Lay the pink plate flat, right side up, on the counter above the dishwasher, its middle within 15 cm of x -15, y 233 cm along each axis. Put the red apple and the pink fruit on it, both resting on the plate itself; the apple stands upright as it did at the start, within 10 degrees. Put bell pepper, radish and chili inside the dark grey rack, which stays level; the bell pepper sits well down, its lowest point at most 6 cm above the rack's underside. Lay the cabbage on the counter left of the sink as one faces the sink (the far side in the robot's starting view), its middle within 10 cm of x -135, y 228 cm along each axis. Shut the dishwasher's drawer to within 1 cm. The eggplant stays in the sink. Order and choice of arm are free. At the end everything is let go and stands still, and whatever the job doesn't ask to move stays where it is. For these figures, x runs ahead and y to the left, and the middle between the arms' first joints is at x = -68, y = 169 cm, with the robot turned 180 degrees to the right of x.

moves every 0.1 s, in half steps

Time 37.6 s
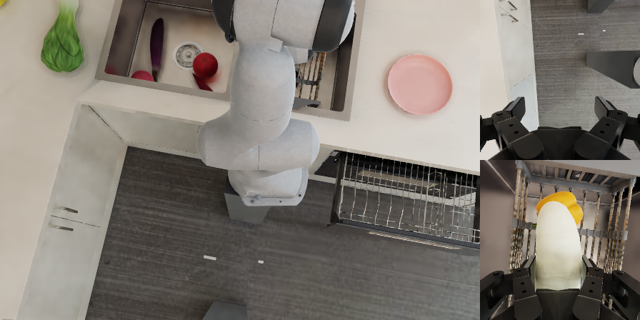C578 R543815408510598518599491492052e521662348 L410745203500600502598500481085e526659180

R576576454506498495490
R549594469
R517588493
R508570504
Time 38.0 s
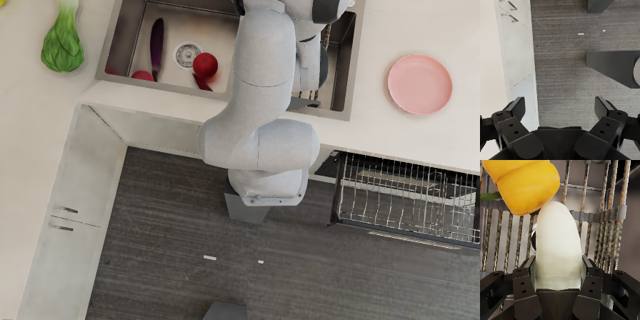C578 R551832401511597520599490492052e524675366 L410745203500600502598500481085e526659180

R502538509
R500528503
R501514502
R501506502
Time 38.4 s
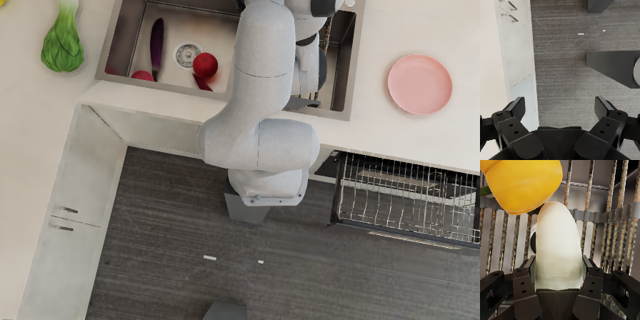C578 R551837402511597520599490492052e524681371 L410745203500600502598500481085e526659180

hold
hold
hold
R500500500502502499514
R500500500502500499512
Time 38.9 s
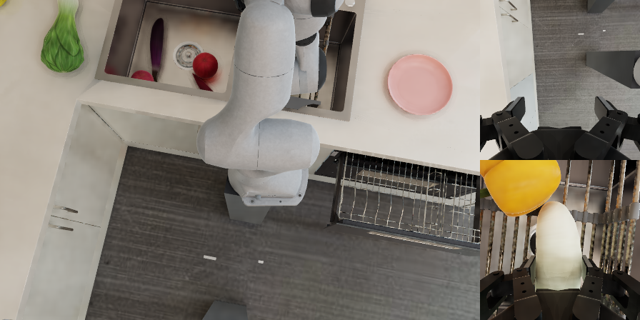C578 R552837402512597521599490492055e524681372 L410745203500600502598500481085e526659180

R497502500500500500512
R502502499500500500506
R500488497
R498472494
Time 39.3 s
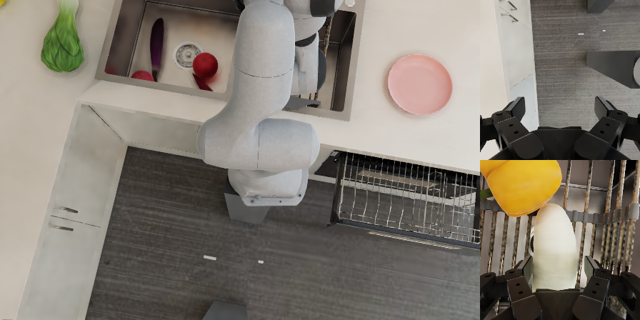C578 R551835402512597521599490492063e524679369 L410745203500600502598500481085e526659180

R489436485
R483414480497498500500
R452426493487490499500
R429454508479482498500
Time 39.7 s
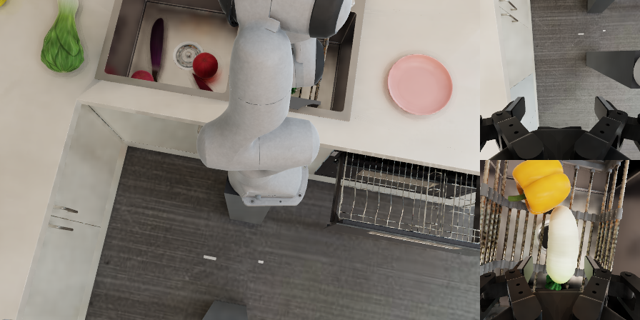C578 R545821400511598517599489498063e520665354 L410745203500600502598500481085e526659180

R399480524476474498493
R383488523476472498493
R377486511479472498490
R377480508483472497494
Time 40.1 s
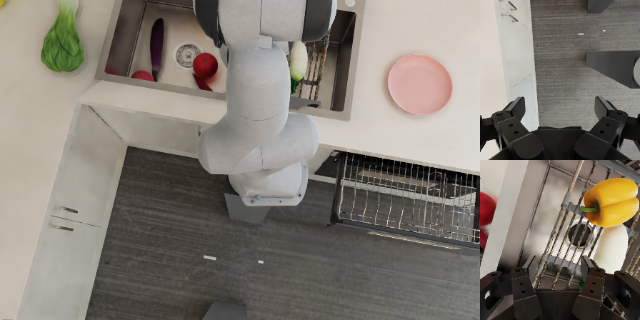C578 R520817404510599504597489521053e512660347 L410745203500600502598500481085e526659180

R376482499486474498491
R377486498488474497495
R376502497489472498494
R378516493488472501500
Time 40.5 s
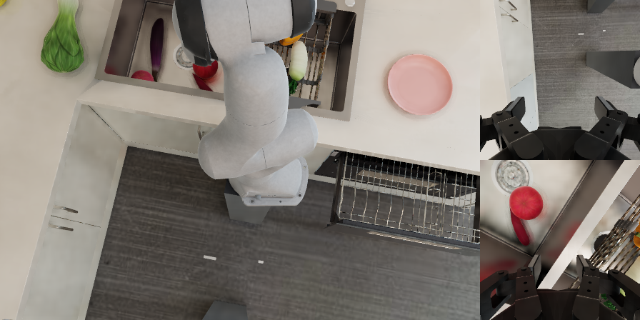C578 R493816403512599498590490542044e504660345 L410745203500600502598500481085e526659180

R397558484490474503500
R415586483491474504500
R445612476495476506500
R465618476496480508500
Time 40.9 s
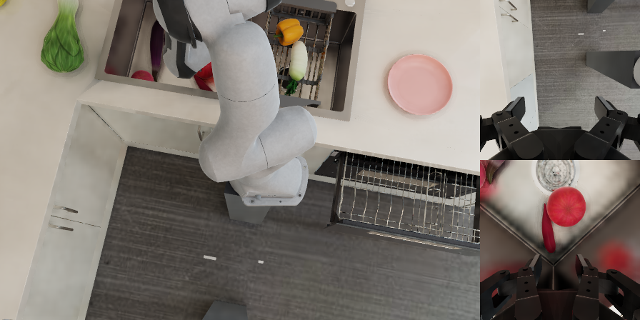C578 R477834398509599494581497559043e494671359 L410745203500600502598500481085e526659180

R484612475500482507500
R486606478503484508500
R490570483504490505500
R493544490501494502500
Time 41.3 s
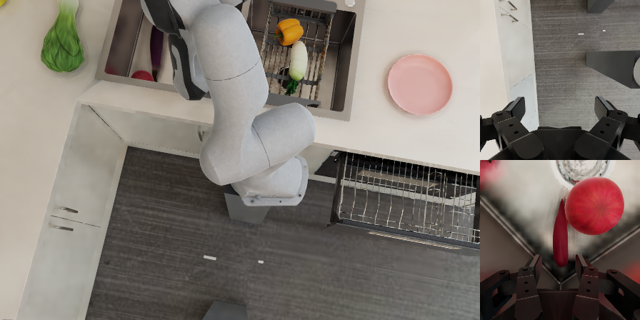C578 R474853392504600495575500566043e486687371 L410745203500600502598500481085e526659180

R498512501
R500504503
hold
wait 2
R503514500
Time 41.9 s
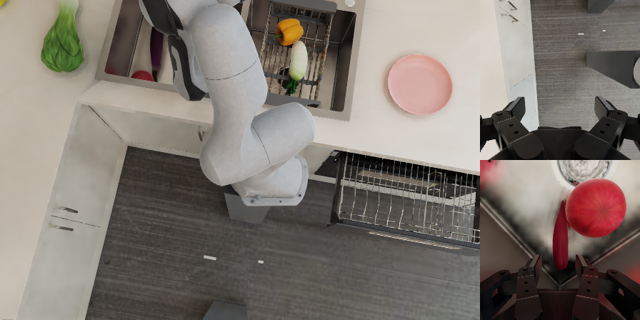C578 R474854393505600495574500567043e484689372 L410745203500600502598500481085e526659180

R503528500
R504556499
R504572502
R504568502
